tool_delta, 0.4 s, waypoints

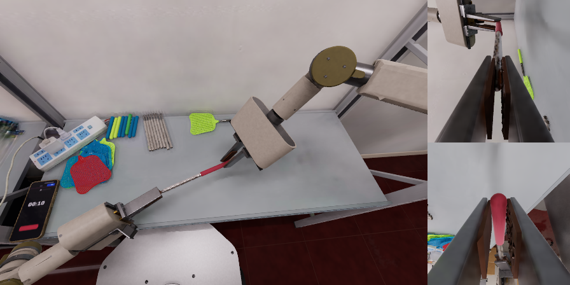R 60 431 204, -50 83 -23, 42 1 -91, 11. L -124 442 114, 81 1 58, -1 100 0, 4. Camera 551, 4 85 52, 100 -5 0

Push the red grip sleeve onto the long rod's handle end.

R461500524499498501489 L501500508501501501496
